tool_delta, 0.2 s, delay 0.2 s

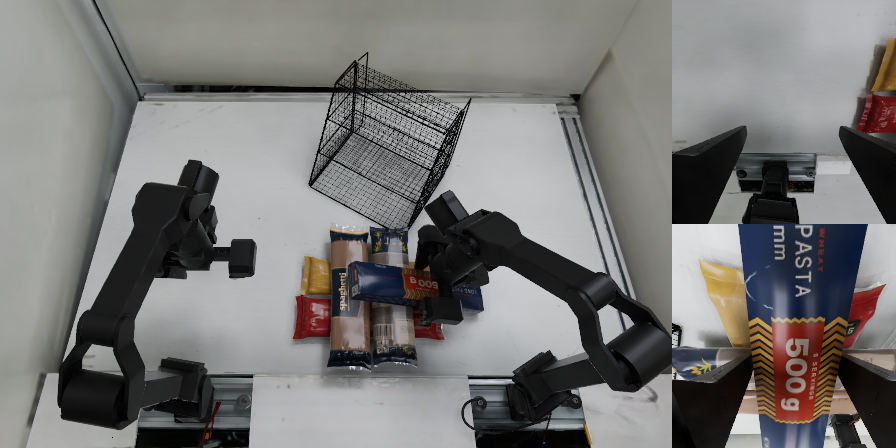R 161 889 361, -36 93 -1, 2 0 -100, 72. L -231 804 351, 0 100 1, 100 0 -1, 86. Camera 959, 0 87 49, 100 0 0

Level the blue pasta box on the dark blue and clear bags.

R501499500500500500464 L500500500500500500499
